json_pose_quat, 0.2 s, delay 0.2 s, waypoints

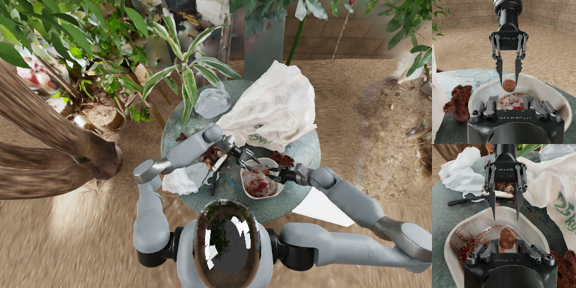R 351 -224 127, 32 62 -71, 89 -46 0, 30. L 376 -174 134, -39 -79 -47, -90 45 0, 47. Camera -19 13 1313, 41 2 -91, 2 -100 -2
{"right": {"position": [0.351, -0.224, 0.127], "rotation": [0.198, -0.790, -0.481, -0.323], "gripper": 0.030}, "left": {"position": [0.376, -0.174, 0.134], "rotation": [0.438, 0.450, -0.728, 0.273], "gripper": 0.047}}

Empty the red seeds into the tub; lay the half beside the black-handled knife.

{"right": {"position": [0.351, -0.222, 0.128], "rotation": [0.199, -0.788, -0.484, -0.325], "gripper": 0.024}, "left": {"position": [0.374, -0.176, 0.132], "rotation": [0.439, 0.456, -0.724, 0.275]}}
